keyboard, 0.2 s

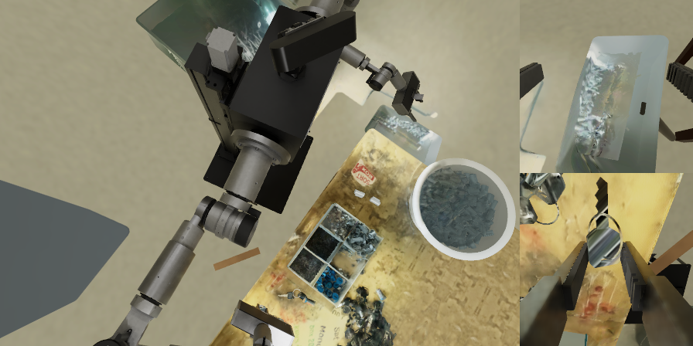R 6 917 -266, 0 100 0, -91 0 42, 23. L 712 1157 502, 70 65 -28, -38 2 -92, 92. Base. Head -40 52. Camera 972, 0 98 18, 100 0 0

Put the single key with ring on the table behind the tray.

R> d34 r36 w7 q10 x23
